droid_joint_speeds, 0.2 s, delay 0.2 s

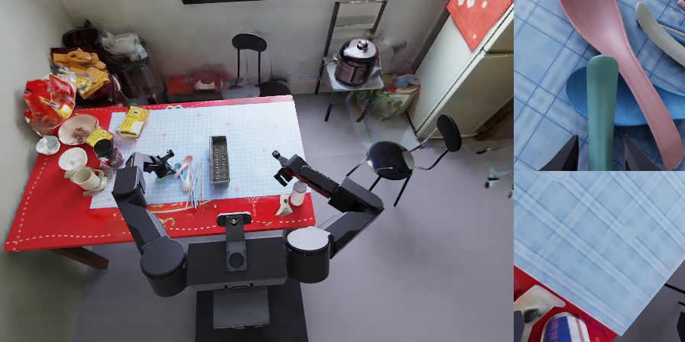R joints -48 48 60 -106 -50 -9 81, 446 -233 138, 33 1 -95, 62 -75 21, 99. L joints 67 -33 -90 21 46 -61 -8, 579 344 24, 25 -42 -87, -86 -51 0, 28. Camera -181 -47 1259, 50 -3 -87, -8 -100 -1

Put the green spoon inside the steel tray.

[0.00, 0.00, 0.00, 0.00, 0.00, 0.00, 0.00, 0.01, -0.01, -0.04, 0.03, 0.09, 0.04, 0.05, -0.08, 0.82]
